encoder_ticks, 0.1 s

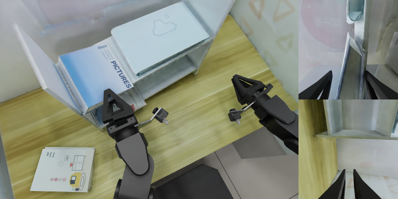R joints 5 37 22 -89 55 -9 10, 429 -308 145, 98 12 -17, 17 2 99, 13. L joints 12 -10 -37 99 -75 -12 -39, 491 69 262, 100 0 1, 1 1 -100, 56. Camera 310 53 704, 30 -14 -94, -43 -90 0
2105,2472,2298,1033,2671,1946,2164,13,2190,1937,1629,3170,1193,1907,1607,56

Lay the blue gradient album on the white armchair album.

2105,2472,2298,1033,2671,1946,2164,14,2191,1939,1629,3171,1197,1901,1606,49
